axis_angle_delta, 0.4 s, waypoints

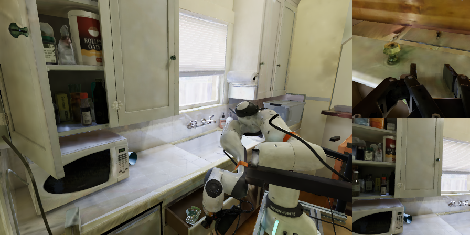R 285 42 -116, 17 -42 -89, 27 89 -37, 42. Camera 1 806 632, 53 -81 -24, -84 -55 0

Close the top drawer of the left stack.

position: 8.0 -3.0 -0.2; rotation: -0.20 -0.84 0.51 8.4; gripper: 4.2
